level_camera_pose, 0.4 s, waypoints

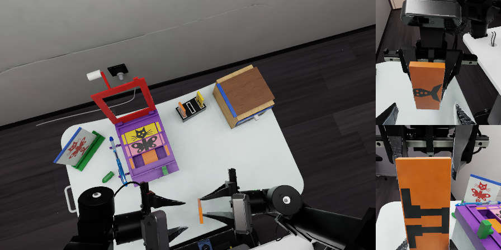R 48 622 -59, -100 4 -9, -10 -14 99, 33. L -9 572 -74, 94 32 15, 11 14 -98, 51. Camera 807, 1 97 23, 100 -1 0
R512656235400504491490486599033 L498643231594532515511514402051

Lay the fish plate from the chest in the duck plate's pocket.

R512655235400503491490486599022 L498643231594531514510514402052
